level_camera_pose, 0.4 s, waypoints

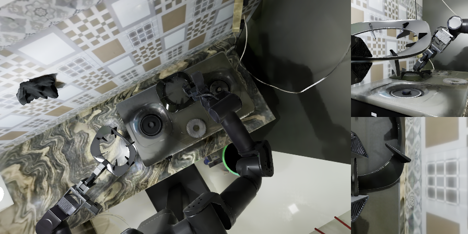R 75 947 288, -29 77 57, 89 0 45, 56. L -347 853 -142, 63 6 78, -3 100 -5, 7. Camera 1146, -1 100 10, 100 1 0
R519737322471577557589500545056 L413713214563506578497600495007

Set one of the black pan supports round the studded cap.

R519732322471577557589500545015 L413713214563506578497600495000
